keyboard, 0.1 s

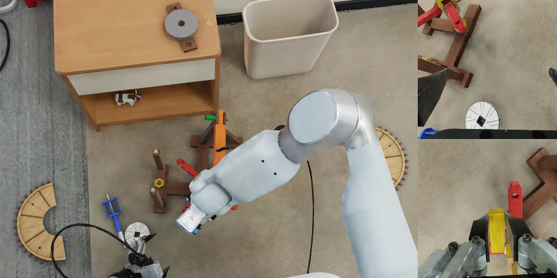R -28 1302 253, -12 99 7, -75 -14 65, 18. L -126 1308 145, 49 68 55, 34 43 -84, 99. Camera 1443, 0 94 34, 100 0 0

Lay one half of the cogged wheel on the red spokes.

R> a6 f7 w6 i2 q1 j1 x18 L> a22 f1 s1 e5 j4
